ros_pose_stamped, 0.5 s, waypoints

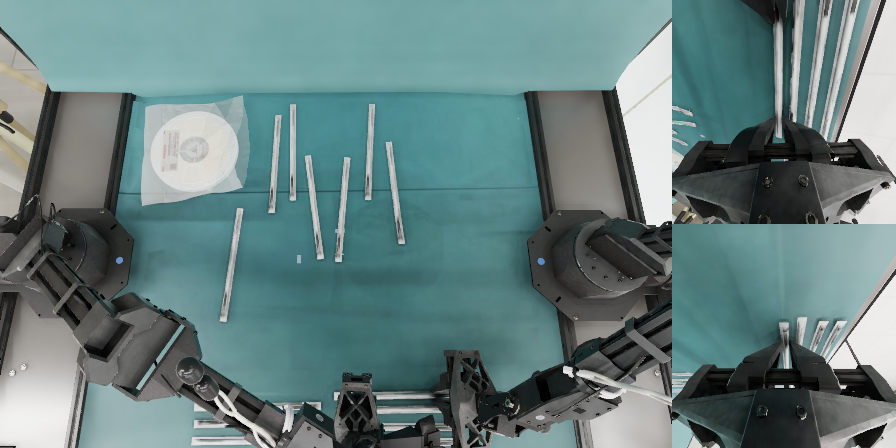R -226 -189 14, -1 31 -95, -100 -1 0, 7. L -233 -52 18, 34 -10 -94, -94 -1 -34, 7. Camera -156 -16 796, 29 1 -96, 1 -100 -1
right_pose: {position: {x: -0.2263, y: -0.1889, z: 0.0140}, orientation: {x: -0.702, y: 0.694, z: 0.114, w: 0.111}}
right_gripper: {position: 0.0071}
left_pose: {position: {x: -0.2326, y: -0.0517, z: 0.0175}, orientation: {x: -0.693, y: 0.698, z: -0.158, w: 0.086}}
left_gripper: {position: 0.0075}

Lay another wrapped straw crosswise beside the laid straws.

right_pose: {position: {x: -0.2250, y: -0.1889, z: 0.0133}, orientation: {x: -0.701, y: 0.695, z: 0.112, w: 0.111}}
right_gripper: {position: 0.0209}
left_pose: {position: {x: -0.2320, y: -0.0525, z: 0.0176}, orientation: {x: -0.693, y: 0.698, z: -0.159, w: 0.086}}
left_gripper: {position: 0.0211}
